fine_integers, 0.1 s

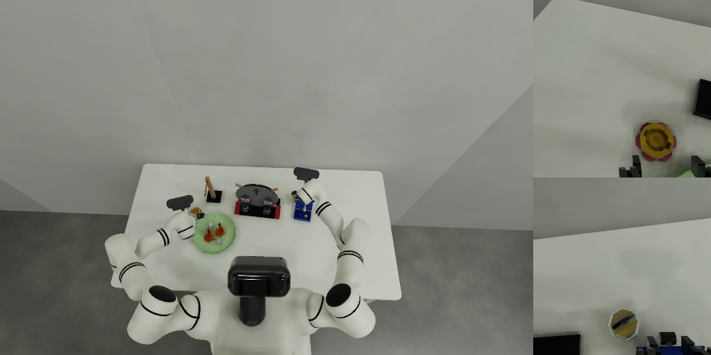R 498 -205 82, 37 -7 -93, -19 -98 -1, 29. L 432 282 61, 48 12 -87, 26 -97 0, 55. Camera -86 -41 1330, 49 0 -87, -2 -100 -1
49786,-20524,8190,30399,-2998,5893,2893,43217,28159,6083,-29532,-3845,-7817,5470

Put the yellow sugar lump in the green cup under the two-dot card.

46488,-20929,9361,30080,-2531,7329,2951,43199,28183,6078,-29537,-3846,-7813,5524
